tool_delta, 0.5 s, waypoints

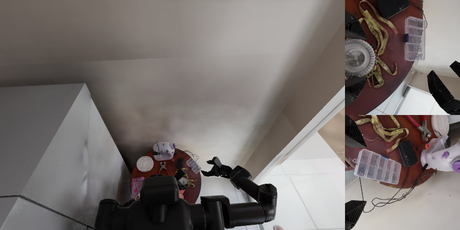R 230 1264 538, -59 67 46, 62 0 79, 89. L 57 1273 425, 46 80 38, 63 0 -77, 67. Camera 1346, -2 75 66, 100 2 0

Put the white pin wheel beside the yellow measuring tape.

R500500500500500500500 L504577522490499513459
